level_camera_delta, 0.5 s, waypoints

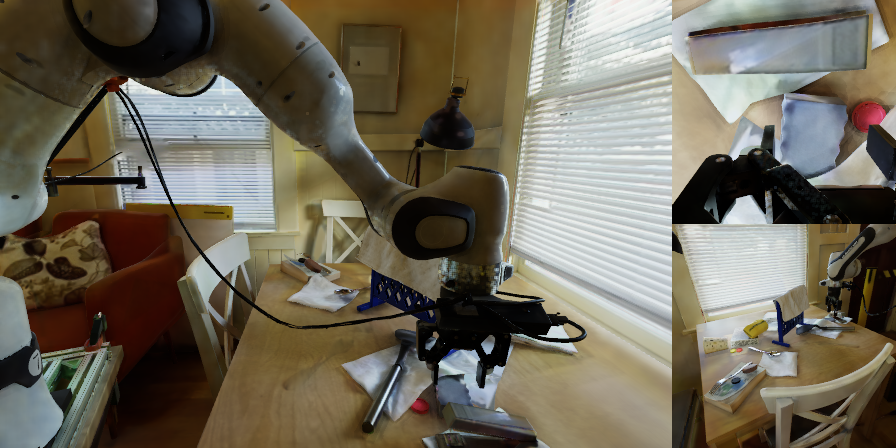R 204 365 473, 0 100 1, -100 0 10, 70. Camera 430, 0 21 98, 100 -1 0

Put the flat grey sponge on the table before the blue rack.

R502524498500516501499
